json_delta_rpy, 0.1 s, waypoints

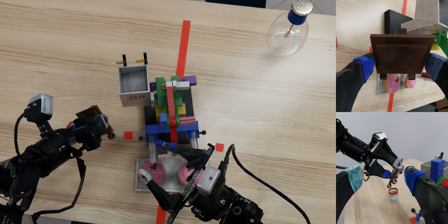R 200 22 224, 41 88 24, 91 -39 -12, 51. L 268 147 158, 68 -42 -60, 13 -73 67, 63. Camera 60 -25 895, 32 4 -95, 12 -99 0

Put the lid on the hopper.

{"right": {"position": {"x": 1.2, "y": 1.1, "z": 0.9}, "rotation": {"roll": 0.2, "pitch": -0.1, "yaw": 0.0}, "grip": 0.55}, "left": {"position": {"x": -21.1, "y": -25.1, "z": 16.8}, "rotation": {"roll": -5.5, "pitch": -4.0, "yaw": 1.6}, "grip": 0.54}}
